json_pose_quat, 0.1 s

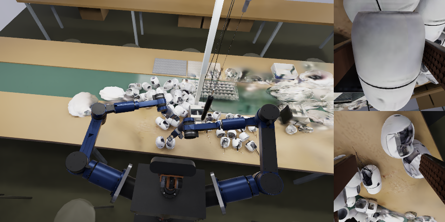R 359 -7 158, 17 21 -96, -77 64 1, 73. L 556 -7 129, 45 -26 -85, 70 69 17, 68. Camera -183 19 1285, 55 3 -83, 9 -100 3
{"right": {"position": [0.359, -0.007, 0.158], "rotation": [0.123, -0.419, 0.897, 0.062], "gripper": 0.073}, "left": {"position": [0.556, -0.007, 0.129], "rotation": [0.269, 0.391, 0.880, -0.026], "gripper": 0.068}}

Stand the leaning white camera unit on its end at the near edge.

{"right": {"rotation": [0.123, -0.419, 0.898, 0.062], "gripper": 0.075}, "left": {"position": [0.546, -0.006, 0.135], "rotation": [0.243, 0.457, 0.855, -0.047], "gripper": 0.059}}
